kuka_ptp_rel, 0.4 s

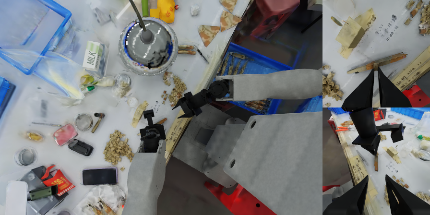R joints 26 -25 24 116 7 -22 30, 318 -14 96, 43 70 -57, 86 -51 1, 42. L joints 46 49 -97 -108 78 47 -29, 377 106 36, 14 -16 -98, -76 -65 0, 10. Camera 358 54 868, 4 -7 -100, -87 -49 0

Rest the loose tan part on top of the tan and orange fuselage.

R: GRIP(42.8)
L: PTP_REL {A1 -0.22, A2 -0.05, A3 0.13, A4 -0.10, A5 0.18, A6 -0.13, A7 -0.72}
L: GRIP(25.8)
